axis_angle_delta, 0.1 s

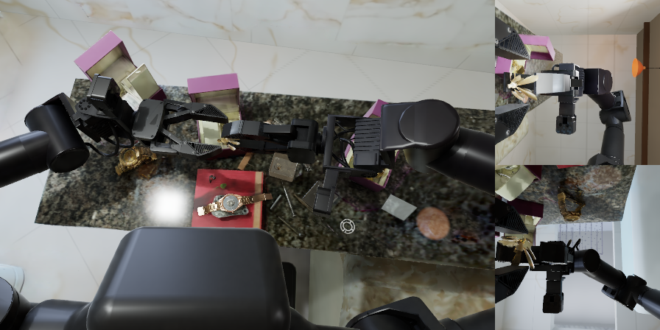R 337 5 204, 9 98 -18, 2 18 98, 40. L 340 24 203, -8 -100 4, -100 8 0, 55. Camera 113 -52 761, 29 4 -96, 9 -100 -1

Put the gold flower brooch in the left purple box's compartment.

right rotation: 0.61 0.64 0.47 0.1; gripper: 3.5
left position: -0.1 -0.3 0.0; rotation: 0.10 -0.05 -0.99 0.3; gripper: 5.6
